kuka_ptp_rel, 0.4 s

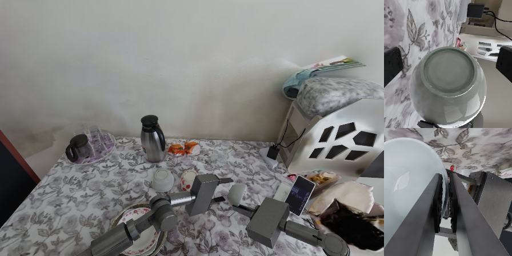R joints 94 -81 -86 -93 65 61 120, 449 -180 95, 59 70 -42, -74 66 6, 6. L joints -102 -101 146 -80 -16 28 -85, 524 -146 104, 42 -83 -37, 28 -27 92, 94. Torso joints 257. Base. Camera 56 1 798, 79 0 -61, 0 -100 0

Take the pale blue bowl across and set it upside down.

R: GRIP(0.0)
L: PTP_REL {A1 0.05, A2 -0.39, A3 0.00, A4 0.06, A5 0.64, A6 0.00, A7 -0.10}
